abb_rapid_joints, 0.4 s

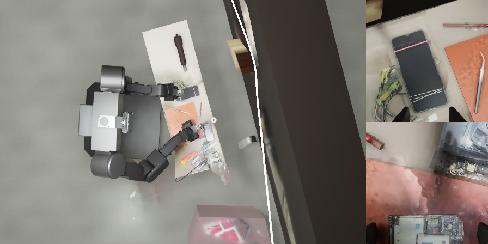R joints -25 12 59 -68 -33 -15 48, 543 -26 16, 36 22 -90, 53 -85 0, 82. L joints -14 -1 -6 119 -2 5 -69, 428 182 171, 58 0 -81, 0 -100 0, 31. Torso joints 20. Base. Camera 413 13 2005, 3 0 -100, 100 5 3
T_ROB_R: MoveAbsJ [-25.4,12.0,59.4,-68.1,-33.2,-14.7,48.0], vmax, fine, tool0;
T_ROB_R: g_MoveTo 81.7;
T_ROB_L: MoveAbsJ [-14.2,-1.2,-5.5,119.2,-1.7,5.4,-69.4], vmax, fine, tool0;
T_ROB_L: g_MoveTo 31.2;
Set_torso [20.0];
Set_base [0.0,0.0,0.0];

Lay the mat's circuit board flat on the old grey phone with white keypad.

T_ROB_R: MoveAbsJ [-25.4,11.8,59.4,-67.7,-33.1,-14.5,47.7], vmax, fine, tool0;
T_ROB_R: g_MoveTo 49.1;
T_ROB_L: g_MoveTo 32.0;
Set_base [-0.1,0.1,0.0];
